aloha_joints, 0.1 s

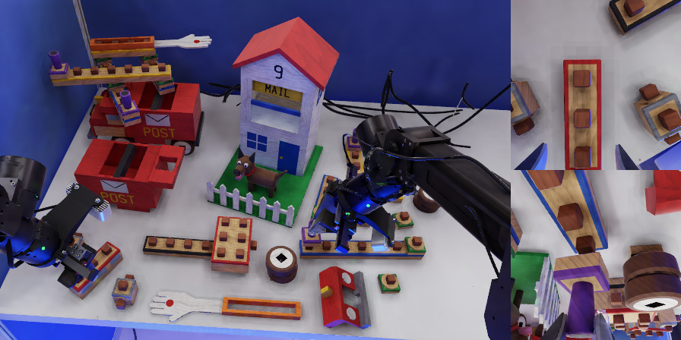R joints 11 122 102 -53 -27 119, 452 -138 89, 15 49 -86, -96 28 -1, 18. L joints -3 100 68 -36 11 29, 391 249 74, 31 -21 -92, -56 -83 0, 44. Camera 8 -6 701, 68 -4 -73, -2 -100 3
[-0.056, 1.751, 1.190, -0.624, 0.186, 0.502, 0.52, 0.187, 2.126, 1.773, -0.922, -0.477, 2.076, 0.21]

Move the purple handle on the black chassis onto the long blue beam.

[-0.056, 1.751, 1.190, -0.624, 0.186, 0.502, 0.52, 0.187, 2.126, 1.774, -0.922, -0.479, 2.076, 0.00]
